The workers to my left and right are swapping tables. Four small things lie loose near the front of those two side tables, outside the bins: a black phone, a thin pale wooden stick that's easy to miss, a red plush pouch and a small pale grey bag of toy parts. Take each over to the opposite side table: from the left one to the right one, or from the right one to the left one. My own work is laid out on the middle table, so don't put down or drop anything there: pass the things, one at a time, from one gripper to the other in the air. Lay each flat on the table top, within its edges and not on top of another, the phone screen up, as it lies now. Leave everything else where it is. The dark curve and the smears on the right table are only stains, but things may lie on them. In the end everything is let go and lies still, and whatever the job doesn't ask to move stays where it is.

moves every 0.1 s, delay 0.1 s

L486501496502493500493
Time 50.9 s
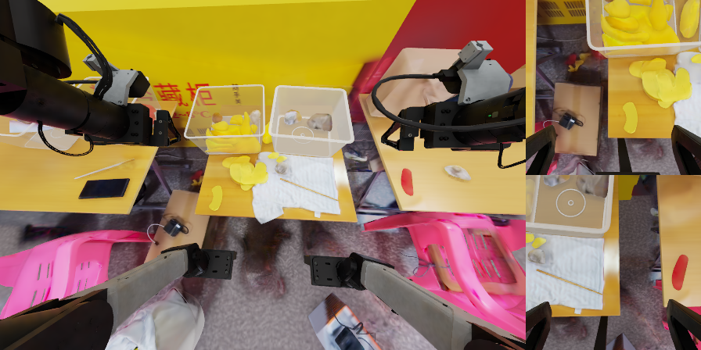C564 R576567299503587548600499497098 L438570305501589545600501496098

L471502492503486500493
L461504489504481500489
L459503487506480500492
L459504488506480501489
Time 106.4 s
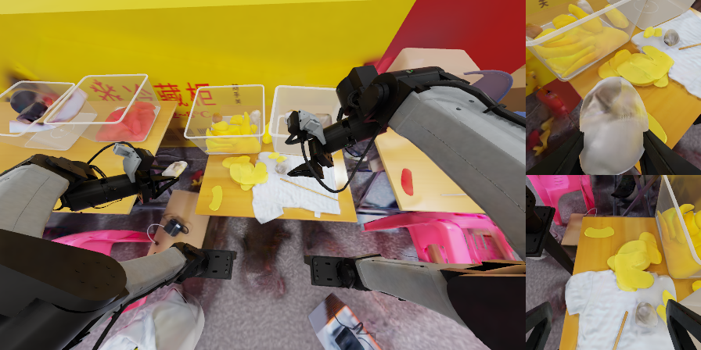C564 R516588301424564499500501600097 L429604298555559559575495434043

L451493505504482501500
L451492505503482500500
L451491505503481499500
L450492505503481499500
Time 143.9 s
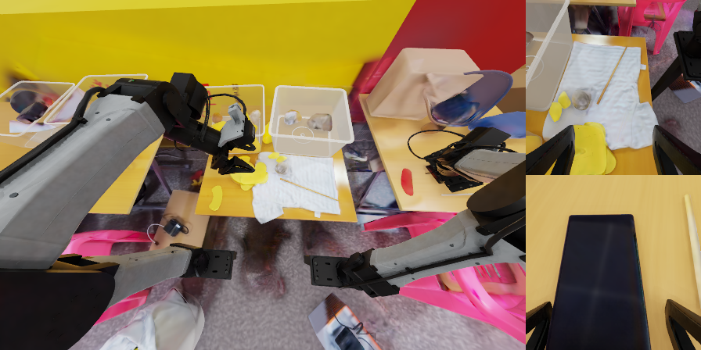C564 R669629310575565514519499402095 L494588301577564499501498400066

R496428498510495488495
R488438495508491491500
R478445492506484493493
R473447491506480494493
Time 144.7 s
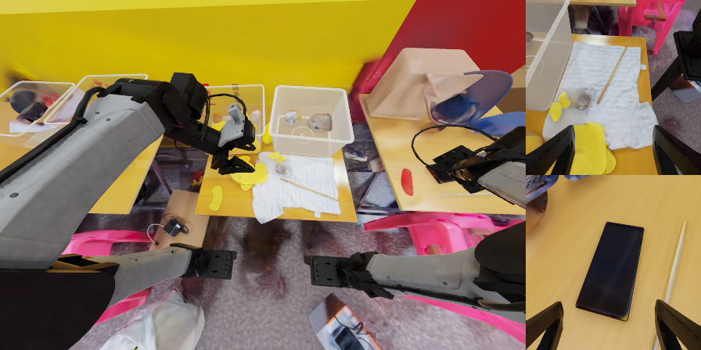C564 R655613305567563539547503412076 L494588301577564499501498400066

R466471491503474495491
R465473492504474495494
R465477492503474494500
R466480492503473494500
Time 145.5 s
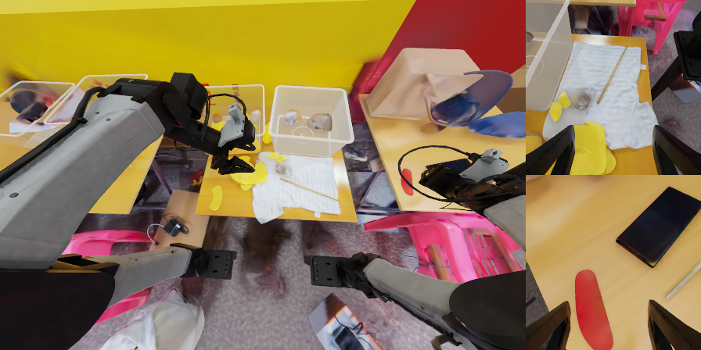C564 R635615298539569561582505443066 L494588301577564499501498400066

R489479498505489492500
R491479499505490492500
R492480498505491493500
R493482497504492493500
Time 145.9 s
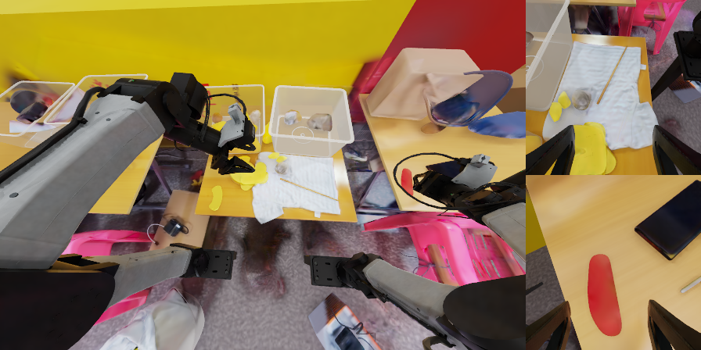C564 R630617296530569566588505454066 L494588301577564499501498400066

R494481498504493492500
R495481498505494492500
R496481497505494493500
R496482497504494493500
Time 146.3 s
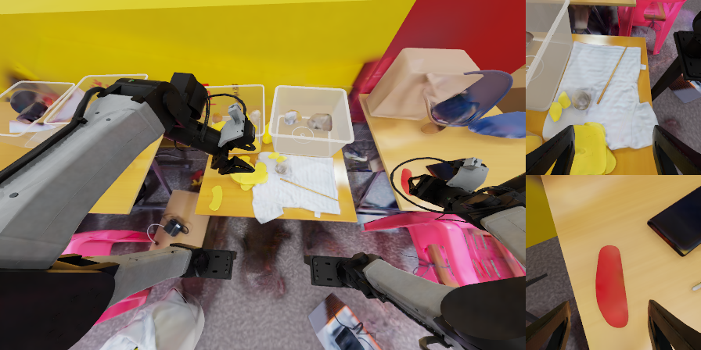C564 R626618295525570567592505461066 L494588301577564499501498400066

R498481499505495493500
R500480500505497493500
R502479500505499493500
R503479500505500493500
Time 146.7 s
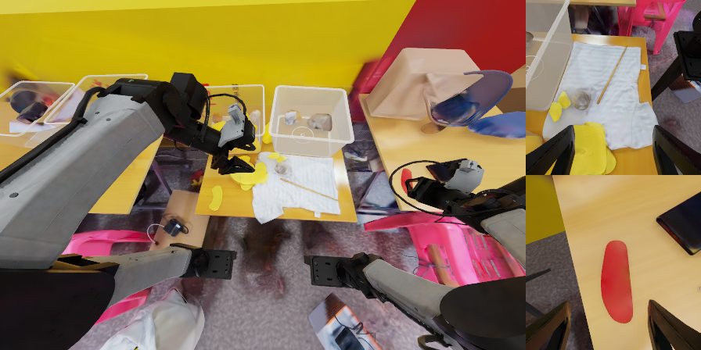C564 R625619295521570568594505466066 L494588301577564499501498400066

R504479500505501493500
R504479500505501493500
R504481500504501494500
R503488501503501496500
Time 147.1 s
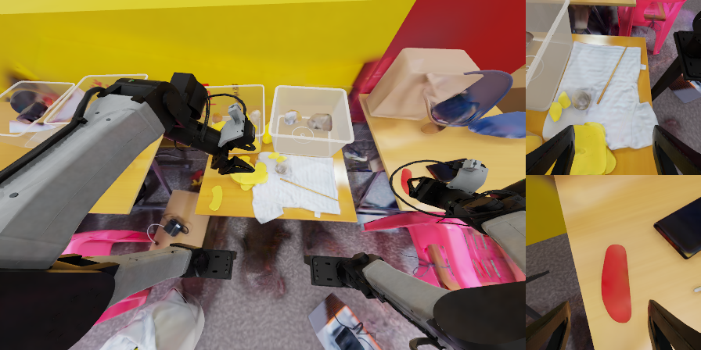C564 R625616294524567570594503466066 L494588301577564499501498400066

R502494501
R501498500
hold
hold
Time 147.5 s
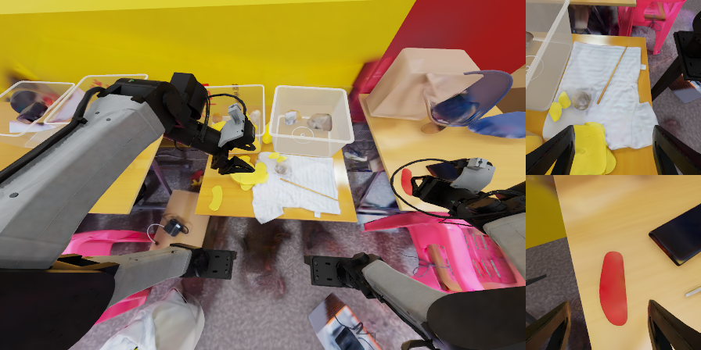C564 R625614295526565571594501466066 L494588301577564499501498400066

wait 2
R502514505502499498500
R504525508504498496500
R500534508503498499500
R495539504499498505500
R494533503497498506500
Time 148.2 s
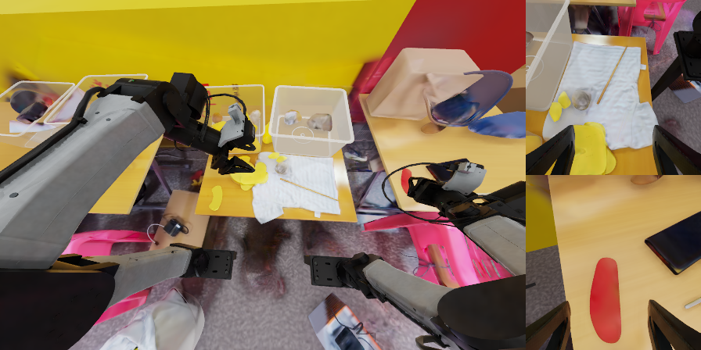C564 R628619297530559575594496466066 L494588301577564499501498400066

R496526503496498505500
R496522503497498504500
R497519503497499504500
R496518503497499504500
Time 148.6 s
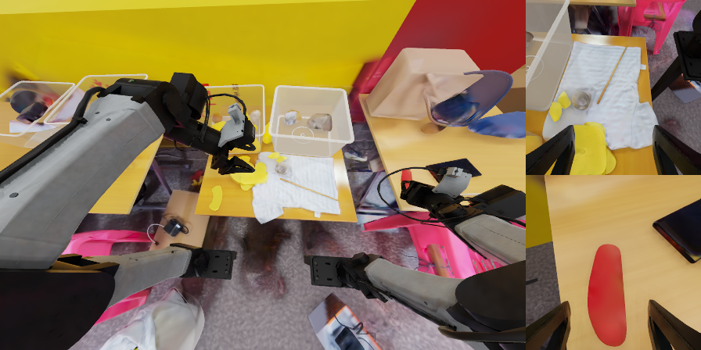C564 R628626297528562574594498466066 L494588301577564499501498400066

R497517503497499503500
R497516503497499503500
R496517502497498503500
R496516502497498503500
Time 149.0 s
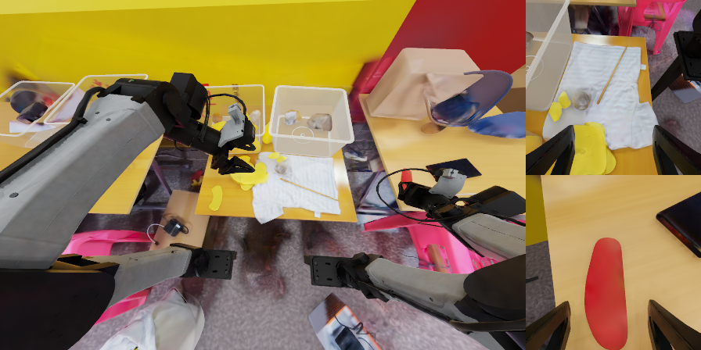C564 R628629297526563573594500466066 L494588301577564499501498400066

R495513502497498502500
R495510502498499502500
R496508503
R496508503
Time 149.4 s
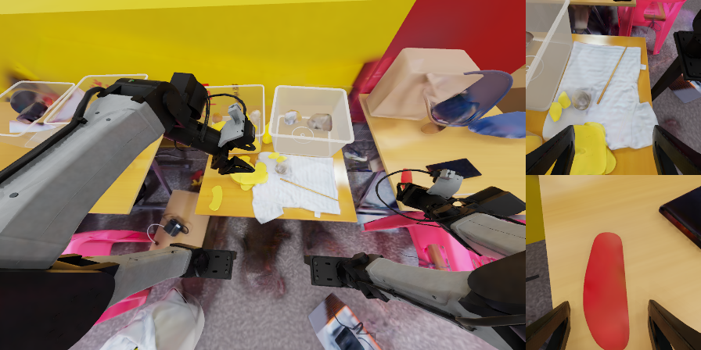C564 R628631297526564573594501466066 L494588301577564499501498400066

R496508503498498501500
R496508502498499501500
R497507501498499502500
R497507500498499502500
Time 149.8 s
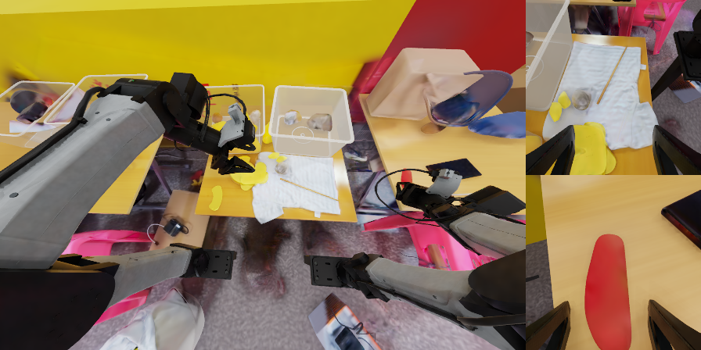C564 R628631298526563573594500467066 L494588301577564499501498400066

R498507500
R498507500
R498506499
R498506498
R498506498498501502500
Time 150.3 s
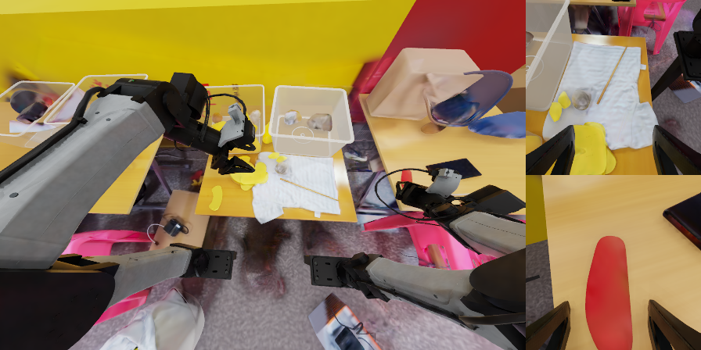C564 R628631298525563573595500468066 L494588301577564499501498400066

R498506498
R498506498497500502500
R498506498
R498505498
R498505498
R498505498
R498505497498501501463
R498505497498501501463
